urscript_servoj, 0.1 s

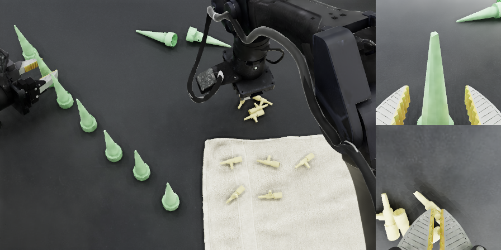R joints 21 136 105 -60 3 -85, 426 -116 28, 2 -5 -100, 97 26 1, 3. L joints 22 137 62 45 59 26, 496 285 44, 70 -66 -26, -68 -73 1, 41. Camera -15 1 716, 48 0 -88, -4 -100 -2
servoj([0.3729, 2.3713, 1.8395, -1.0414, 0.0456, -1.4831]) # right
rq_move(245) # right
servoj([0.3890, 2.3886, 1.0814, 0.7777, 1.0384, 0.4485]) # left
rq_move(136) # left

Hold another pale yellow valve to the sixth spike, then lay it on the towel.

servoj([0.3751, 2.3929, 1.8575, -1.0509, 0.0453, -1.4811]) # right
rq_move(255) # right
rq_move(134) # left
